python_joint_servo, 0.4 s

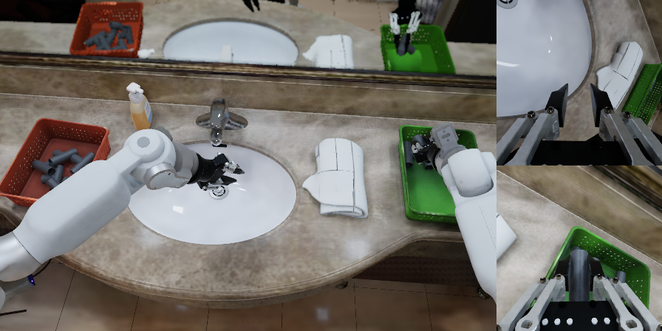R joints -15 50 -8 61 18 -33 -18, 764 -398 120, 76 3 -64, 33 -87 36, 23. L joints 4 -48 34 -87 -151 15 -51, 607 56 135, 42 -49 -77, 45 -62 64, 29. Camera 63 -14 1001, 55 5 -83, 8 -100 0
right.servo_j([-0.270, 0.865, -0.137, 1.065, 0.319, -0.583, -0.315])
right.gripper.move(0.023)
left.servo_j([0.065, -0.845, 0.590, -1.523, -2.630, 0.268, -0.896])
left.gripper.move(0.029)

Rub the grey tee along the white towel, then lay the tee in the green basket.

right.servo_j([-0.233, 0.709, -0.216, 0.989, 0.255, -0.474, -0.513])
right.gripper.move(0.016)
left.servo_j([0.117, -0.689, 0.430, -1.574, -2.619, 0.263, -1.104])
left.gripper.move(0.041)
